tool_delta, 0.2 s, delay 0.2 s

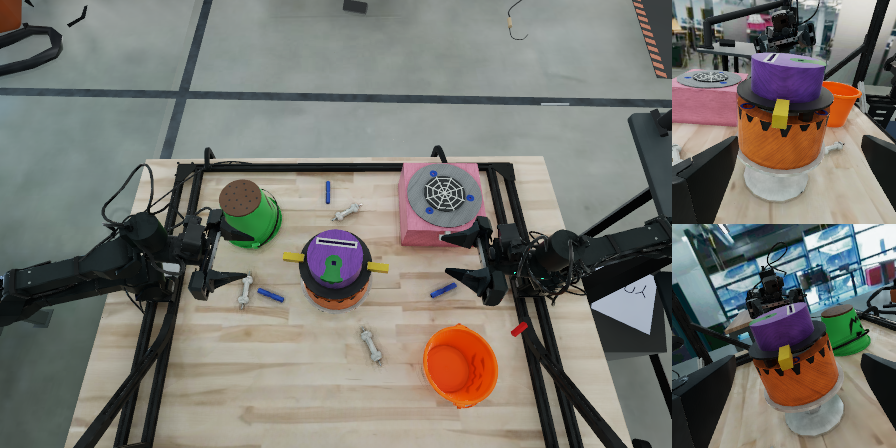R 210 676 259, -99 -3 12, 11 33 94, 80. L -202 703 268, 99 11 -6, -5 -10 -99, 80. Camera 919, -2 90 44, 100 2 0

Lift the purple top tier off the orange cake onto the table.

R504492517495486491500 L517494511497484506500
